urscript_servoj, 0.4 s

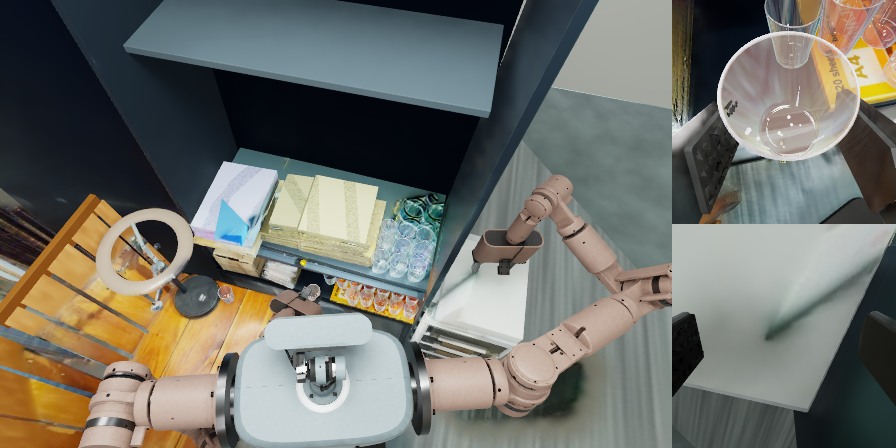R joints -14 25 32 -105 90 110 -138, 346 -493 393, -1 2 -100, 6 100 2, 82. L joints -76 -103 141 -94 33 52 -21, 415 37 96, 59 -38 -71, -53 -85 1, 48. Camera -127 -18 1483, 51 -3 -86, -6 -100 0
servoj([-0.2456, 0.4305, 0.5658, -1.8396, 1.5779, 1.9214, -2.4069]) # right
rq_move(1) # right
servoj([-1.3270, -1.7989, 2.4682, -1.6378, 0.5765, 0.9056, -0.3707]) # left
rq_move(106) # left

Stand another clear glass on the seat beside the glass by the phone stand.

servoj([-1.2030, -1.8301, 2.2249, -1.7062, 0.8923, 0.9165, -0.7299]) # left
rq_move(124) # left
